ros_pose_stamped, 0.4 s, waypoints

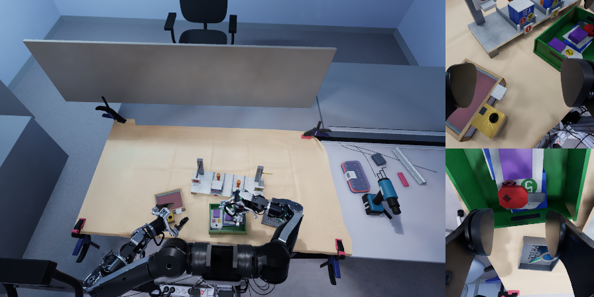R 261 -65 90, 0 1 -100, 99 -13 0, 52. L 233 206 163, 70 -63 -34, -66 -75 -1, 89. Camera -143 1 1255, 55 2 -83, 5 -100 1
right_pose: {position: {x: 0.2609, y: -0.0652, z: 0.0897}, orientation: {x: -0.752, y: -0.659, z: -0.004, w: 0.006}}
right_gripper: {position: 0.0521}
left_pose: {position: {x: 0.2325, y: 0.2057, z: 0.1628}, orientation: {x: 0.763, y: -0.292, z: 0.540, w: 0.203}}
left_gripper: {position: 0.0894}

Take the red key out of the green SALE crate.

right_pose: {position: {x: 0.2606, y: -0.0684, z: 0.0410}, orientation: {x: -0.756, y: -0.655, z: 0.001, w: 0.000}}
right_gripper: {position: 0.0825}
left_pose: {position: {x: 0.2326, y: 0.2057, z: 0.1629}, orientation: {x: 0.763, y: -0.292, z: 0.540, w: 0.203}}
